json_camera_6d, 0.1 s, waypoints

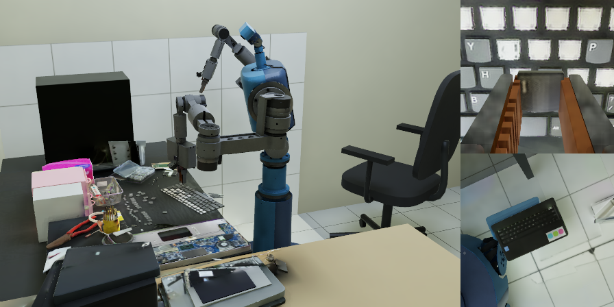R -139 -319 2507, -36 90 25, 5 -25 97, 68. L -181 97 1909, 0 94 35, -64 -27 72, 13. Base. Camera 819, 0 -94 -34
{"right": {"position": [-0.139, -0.319, 2.507], "rotation": [-0.930, -0.364, -0.048, 0.049, -0.253, 0.966], "gripper": 0.068}, "left": {"position": [-0.181, 0.097, 1.909], "rotation": [-0.770, 0.223, -0.598, -0.638, -0.265, 0.723], "gripper": 0.013}, "base": [0.000, 0.000, 0.000]}

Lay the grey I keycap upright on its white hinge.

{"right": {"position": [-0.139, -0.318, 2.507], "rotation": [-0.931, -0.363, -0.047, 0.050, -0.253, 0.966], "gripper": 0.068}, "left": {"position": [-0.177, 0.093, 1.910], "rotation": [-0.770, 0.223, -0.598, -0.638, -0.265, 0.723], "gripper": 0.009}, "base": [0.000, 0.000, 0.000]}
